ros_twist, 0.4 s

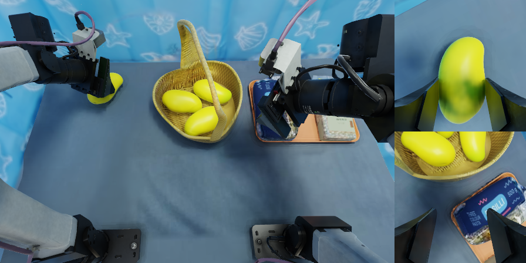R 274 -162 163, 48 55 -69, 83 -55 14, 69. L 420 263 49, 56 -32 -76, -45 -89 3, 60. Camera 50 1 558, 39 -2 -92, -3 -100 1

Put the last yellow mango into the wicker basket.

right_twist: {linear: {x: 0.000, y: 0.000, z: 0.000}, angular: {x: 0.00, y: 0.00, z: 0.00}}
right_gripper: {position: 0.070}
left_twist: {linear: {x: -0.022, y: -0.110, z: 0.065}, angular: {x: -0.18, y: -0.05, z: -0.29}}
left_gripper: {position: 0.020}
